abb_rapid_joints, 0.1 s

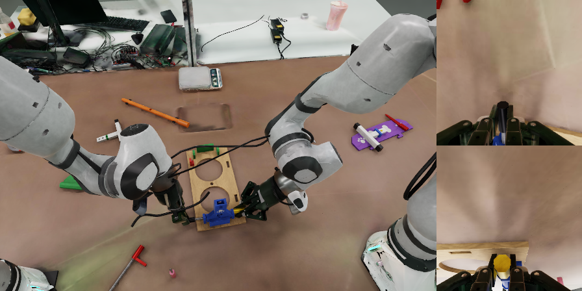R joints 9 21 46 -149 138 157 1, 176 -99 25, -6 70 -71, -100 -7 1, 19. L joints -40 17 -26 -143 -39 161 -125, 162 72 37, -24 -25 -94, 96 9 -27, 15. Camera -202 3 857, 62 -6 -79, -10 -99 0
T_ROB_R: MoveAbsJ [8.9,20.7,46.2,-148.5,137.7,156.9,1.1], vmax, fine, tool0;
T_ROB_R: g_MoveTo 19.3;
T_ROB_L: MoveAbsJ [-40.3,16.9,-26.4,-143.0,-39.2,160.6,-125.1], vmax, fine, tool0;
T_ROB_L: g_MoveTo 14.9;

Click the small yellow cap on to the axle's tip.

T_ROB_R: g_MoveTo 0.6;
T_ROB_L: MoveAbsJ [-42.1,20.6,-25.3,-139.2,-37.2,161.3,-127.2], vmax, fine, tool0;
T_ROB_L: g_MoveTo 0.0;
